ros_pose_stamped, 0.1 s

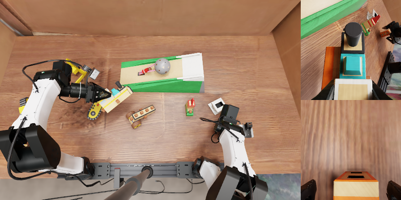R 167 -408 40, 5 -52 -85, -100 -1 -5, 71. L 311 145 190, 7 -87 -49, -53 -45 72, 31. Camera 53 -33 850, 33 0 -95, -1 -100 0
right_pose: {position: {x: 0.1665, y: -0.4082, z: 0.0400}, orientation: {x: 0.678, y: -0.683, z: 0.210, w: 0.172}}
right_gripper: {position: 0.0708}
left_pose: {position: {x: 0.3106, y: 0.1449, z: 0.1895}, orientation: {x: 0.834, y: -0.223, z: 0.171, w: 0.475}}
left_gripper: {position: 0.0312}

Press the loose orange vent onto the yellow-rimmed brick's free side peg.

right_pose: {position: {x: 0.1638, y: -0.4044, z: 0.0352}, orientation: {x: 0.683, y: -0.681, z: 0.202, w: 0.169}}
right_gripper: {position: 0.0715}
left_pose: {position: {x: 0.3108, y: 0.1450, z: 0.1893}, orientation: {x: 0.835, y: -0.224, z: 0.171, w: 0.474}}
left_gripper: {position: 0.0000}
